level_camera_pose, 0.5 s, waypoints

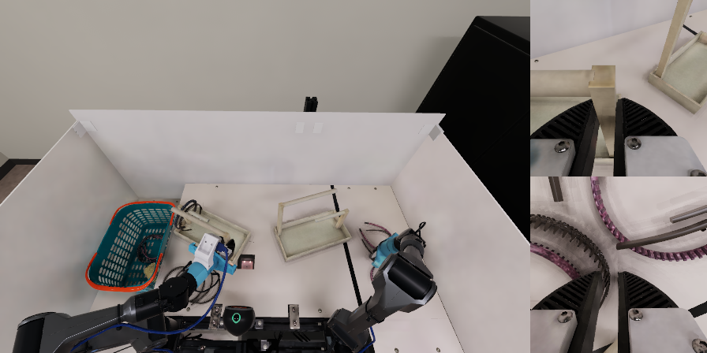R 462 903 327, -3 98 19, -71 11 -70, 14. L -125 724 304, 39 50 77, 89 1 -46, 15. Camera 923, 1 77 64, 100 -1 0
R615726332497598519429511430014 L469681326539550577589501454015

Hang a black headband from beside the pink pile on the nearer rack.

R615727332497598521429513431015 L469681326539550577589501454000
